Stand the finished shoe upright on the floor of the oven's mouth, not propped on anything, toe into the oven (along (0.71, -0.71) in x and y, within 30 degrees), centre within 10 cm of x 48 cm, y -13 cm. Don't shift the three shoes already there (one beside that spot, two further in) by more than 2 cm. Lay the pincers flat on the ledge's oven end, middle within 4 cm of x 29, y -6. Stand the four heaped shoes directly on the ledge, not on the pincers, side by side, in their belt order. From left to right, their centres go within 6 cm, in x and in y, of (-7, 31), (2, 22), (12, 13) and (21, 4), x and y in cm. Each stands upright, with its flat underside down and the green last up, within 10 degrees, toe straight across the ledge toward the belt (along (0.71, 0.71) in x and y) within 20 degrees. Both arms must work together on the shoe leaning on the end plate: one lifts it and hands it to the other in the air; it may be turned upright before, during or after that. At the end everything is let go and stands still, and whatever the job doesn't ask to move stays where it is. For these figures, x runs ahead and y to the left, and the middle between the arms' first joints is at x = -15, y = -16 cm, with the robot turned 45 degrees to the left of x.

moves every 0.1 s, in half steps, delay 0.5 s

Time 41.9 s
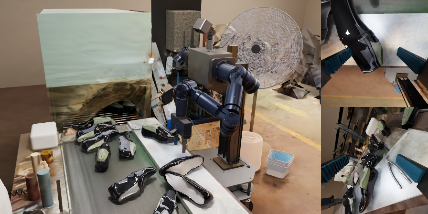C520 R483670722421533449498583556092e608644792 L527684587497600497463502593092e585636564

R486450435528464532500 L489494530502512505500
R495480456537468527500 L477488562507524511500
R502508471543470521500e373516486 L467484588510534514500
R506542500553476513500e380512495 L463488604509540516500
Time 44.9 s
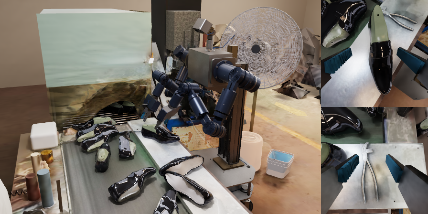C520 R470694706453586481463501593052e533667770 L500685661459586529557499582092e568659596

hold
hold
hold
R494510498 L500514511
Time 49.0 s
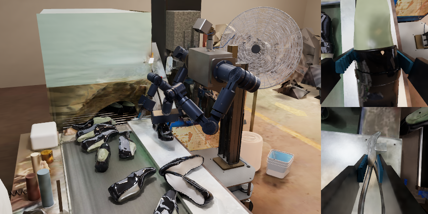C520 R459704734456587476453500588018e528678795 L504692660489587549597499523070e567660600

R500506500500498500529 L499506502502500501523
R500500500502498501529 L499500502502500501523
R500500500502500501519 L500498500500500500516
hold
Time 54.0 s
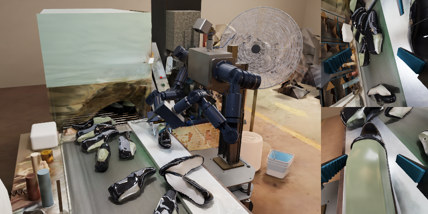C520 R504699659515558420401513491092e533670775 L490672629430567526570571506093e592665585

R498500499500502500460
R498500499500502500460
R500500500500500500460
R500500500500500500460
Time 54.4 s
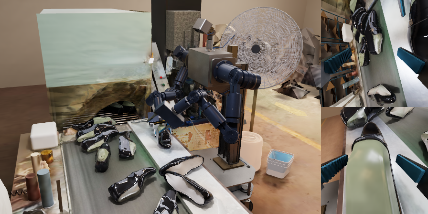C520 R505699658515558420401513491092e532670775 L490672629430567526570571506093e592665585

R500500500500500500460
R500500500500500500460
R500486500
R500472500
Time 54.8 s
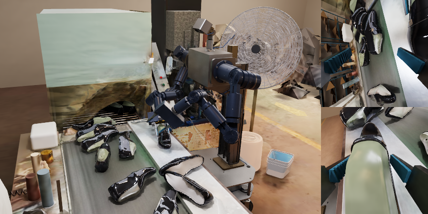C520 R505699658514558420401513491067e532670775 L490672629430567526570571506093e592665585

R494458511500510500490
R486446520497518501460
R473464543497534501460
R463484563500548500460
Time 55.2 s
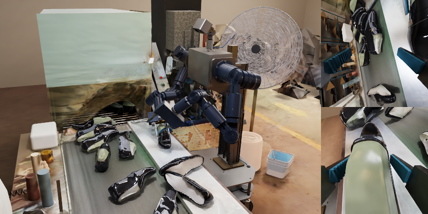C520 R505699658515559420401513491067e532670775 L490672629430567526570571506093e592665585

R459498574502554501460e575528545 L491510501
R456498577499556502490e579518539 L484518503
R454498577499556502490 L466538504
R456498577500556500490 L448556508
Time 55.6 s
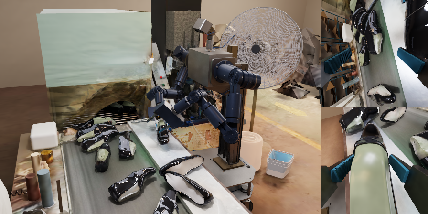C520 R502690662505558419401512502064e536671777 L490672629430567526570571506093e592665585

R458498578502556501490 L438566511e482506519
R456496577501558503490 L436570512e478504519
R458498576500556500490 L441564510
R458496576500556500490 L443560510
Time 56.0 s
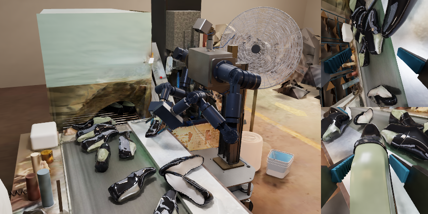C520 R492690678472559424410512542064e552675785 L487675629430567526570571506093e591666586

R458496576500556500490e545466476 L459542508
R458496578501556503490e527470474 L474524505
R456494577503556503490 L488510504
R457496575502556501490 L497502501
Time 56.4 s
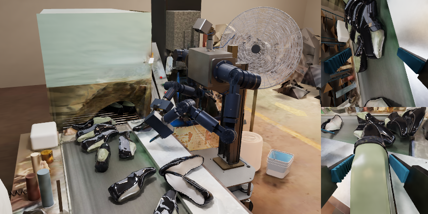C520 R483690695443559443436512576064e571671785 L475690631430567526570571506093e588667590

R448496581500556500490e471486459
R441498587502556501490e445504464
R432500590503556503490
R431502587502554501490
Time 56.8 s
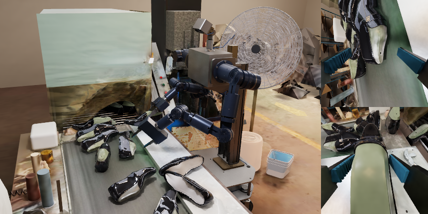C520 R474690712424559472475512596064e580664779 L467698632430567526570571507093e585668593

R431500585502552501490
R432502583499552502490e391510478
R435504580499548502490e382514490
R436504578502546501490
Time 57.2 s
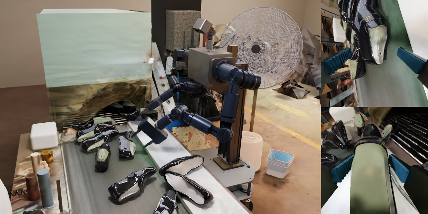C520 R463690730420559507517512598064e574661771 L467698632430567526570571507093e585668594

R446506574502542501490
R450504571501538503490
R459504564502528501490e418506520
R469504559502518501490e436514529
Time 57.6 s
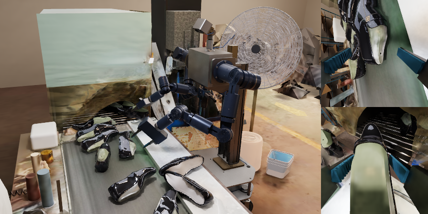C520 R449692748429560537554512583064e555661764 L467698632430567526570571507093e585668594

R475506555503514503490
R481508551503512503490
R485514539505508504490
R489520530507506505490
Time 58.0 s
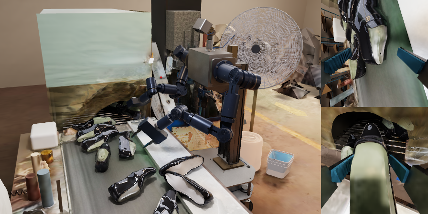C520 R439694763443559557576512564064e536660763 L467698632430567526570571507093e585668594

R494532517507504503490e480510520
R495542509507502503490e480510518
R495554507502502501490
R498562506
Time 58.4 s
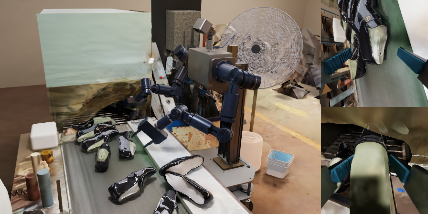C520 R434696774448557563582512556064e527662768 L467698632430567526570571507093e585668594

R499560504498502499490
R499554504
R497538501
R497526501498500499490
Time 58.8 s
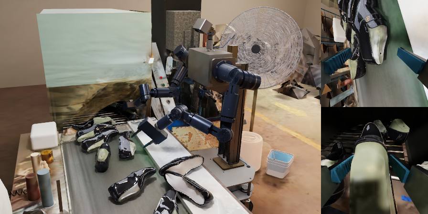C520 R433704777448553567583512554064e524664771 L467698632430567526570571507093e585668594

R497516501
R499510502
R500504500500500500530
R498500499500500500530
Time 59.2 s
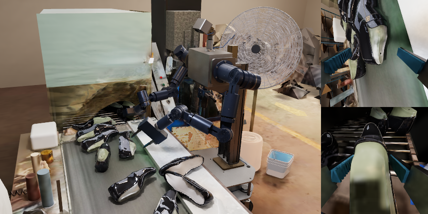C520 R433716778450554567584512553064e522664772 L467698632430567526570571507093e585668594

R499500502500500500521
hold
hold
hold
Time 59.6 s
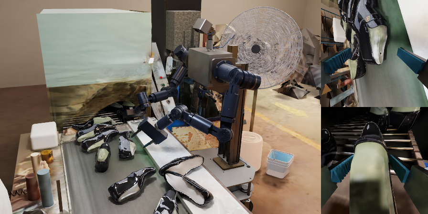C520 R432718778449554567584513553068e521664772 L467698632430567526570571507093e585668594

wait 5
R503494493 L492506503
R509488488 L485510505
R517478477 L476516508500502500500
R525468467 L470522512498504499500
R529456457501494498500 L467524513
R531450452501490496500 L467524513
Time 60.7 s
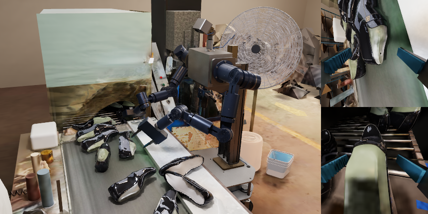C520 R432718778449554567584513553093e521664772 L467698632430567526570571507093e584668594

R535440443503480493500 L472522513
R533430435504470489500 L474520512
R534430434502466488500e539510500 L475520510
R533432435502466488500e527510502 L478520509
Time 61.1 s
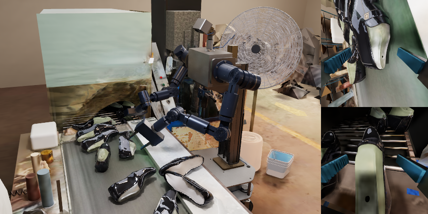C520 R436713773449554567583513554093e524663770 L462702634431567526571571505093e581667596

R523452455503474493500 L483514506
R513470471501484496500 L487510506
R507486488501494498500 L490500503
R501496496e479506509 L493490502
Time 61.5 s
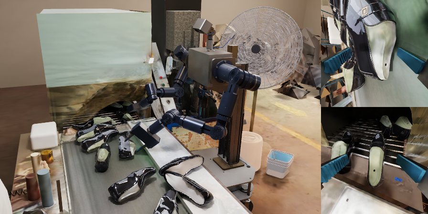C520 R442699760441556558573505568093e533663766 L456708637431567526571571505093e576667600

Re473510515 L491478501
L489472500
L487472499
L485472499
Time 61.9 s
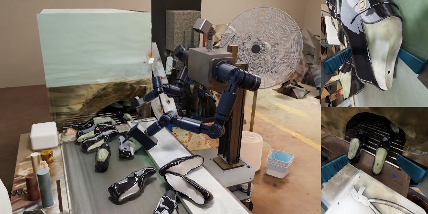C520 R446690752436558550561500579093e536664766 L452710638431567526571571505093e574666602

Re479506511 L487476499
Re475506514 L490484498e488486491
L496492500e493490491
L498496499
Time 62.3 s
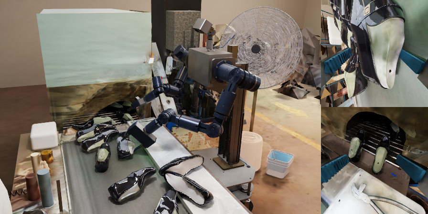C520 R447690752436558549561500579093e533665768 L451706638431568526571570504093e571664601

hold
hold
hold
hold
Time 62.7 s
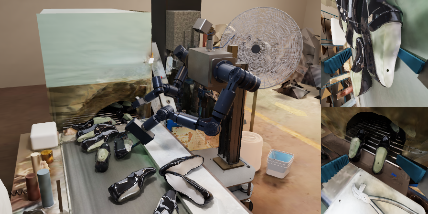C520 R447690751436558549561500579093e531665769 L448702638431567527571571505093e569662601

hold
hold
hold
L499500508
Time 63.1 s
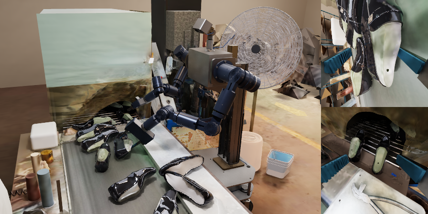C520 R447690751436559549561500579093e531665769 L448702638431567527571571505093e568662600

L499502515
L496502522496500499500
L494502532
L491508531497500501500
L487512523
L483518517
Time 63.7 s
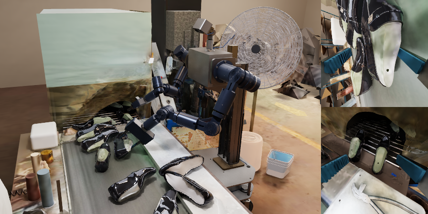C520 R447690751436559549561500579093e531665769 L448702638431567526570571505093e568662601

L479522511
L475522510
L475522510
L482516508
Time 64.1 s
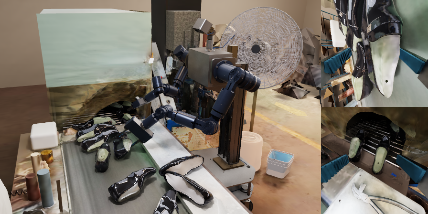C520 R447690751436559549561500579093e531665769 L446703644431568525570571503093e566662605

L487510506
L492504503498500499460
L497500501498500499460
L499500502500500500460
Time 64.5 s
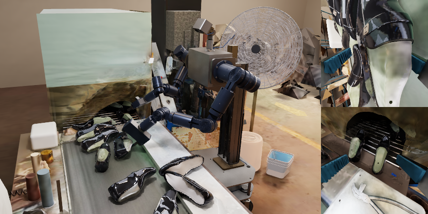C520 R447690751436559549561500579093e531665769 L442708647431568525571571503093e563661609

L500500500500500500460
L500500500500500500460
L500500500500500500460
hold
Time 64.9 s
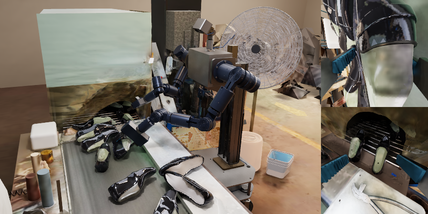C520 R447690751436559549561500579093e531665769 L440711647431569524571570503071e561660611

hold
hold
hold
L503494499
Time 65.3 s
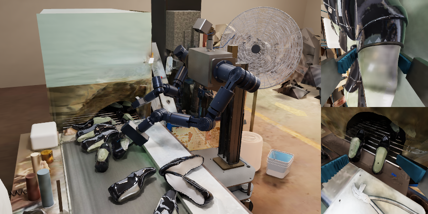C520 R447690751436559549561500579093e531665769 L440710647431569524571570503066e561660611

L504488500
L510472497
L513458494500500500460
L527444495503494493460
L539436498504488484460
L561432502507478471490
L578434504511468459490
L580446509514460463490
